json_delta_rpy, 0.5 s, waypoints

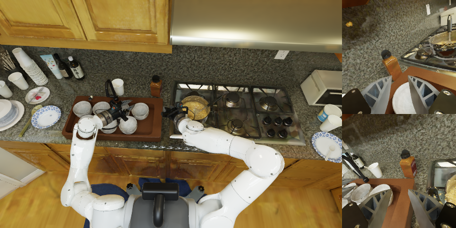R 561 -12 247, 82 41 -41, 30 -90 -32, 27. L 609 203 208, 74 -63 -23, -67 -66 -33, 28. Camera -81 -24 1113, 56 -1 -83, 2 -100 2

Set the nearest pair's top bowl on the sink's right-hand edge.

{"right": {"position": {"x": -14.5, "y": 32.5, "z": -17.4}, "rotation": {"roll": -1.4, "pitch": 6.4, "yaw": 3.6}, "grip": 0.31}, "left": {"position": {"x": 3.0, "y": -32.1, "z": -60.3}, "rotation": {"roll": 18.4, "pitch": 15.5, "yaw": -4.2}, "grip": 0.32}}
